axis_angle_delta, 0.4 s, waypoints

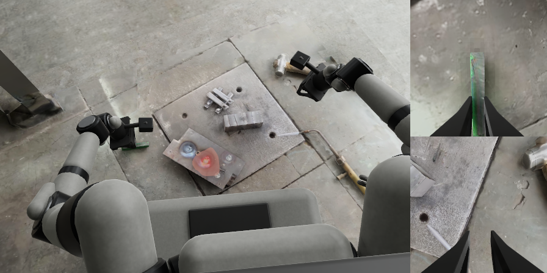R 504 -284 136, 26 28 -92, 73 -68 0, 21. L 418 272 20, -12 -25 -96, -99 -5 13, 11. Camera 28 69 985, 38 -4 -92, -10 -100 0

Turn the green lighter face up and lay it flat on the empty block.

right position: 0.0 0.0 0.0; gripper: 2.2
left position: -0.2 -0.1 0.1; rotation: 0.03 -1.00 -0.09 3.2; gripper: 0.0
